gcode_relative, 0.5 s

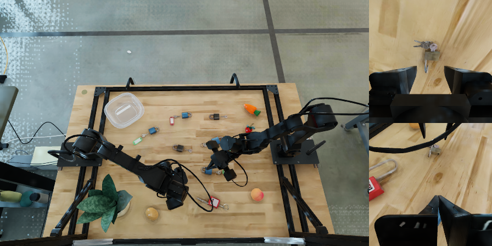R -83 -95 60, -34 69 -64, 90 44 0, 0. L -157 61 51, 9 -24 -97, 95 32 1, 46. Camera -312 10 1037, 42 0 -91, -1 -100 -1

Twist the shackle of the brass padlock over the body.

T1 G91 G1 X-0.3 Y-0.3 Z-0.5 A0.0 B0.1 C-0.5 S0.0
T2 G91 G1 X2.8 Y3.1 Z-34.2 A-0.2 B-0.5 C-7.1 S46.7
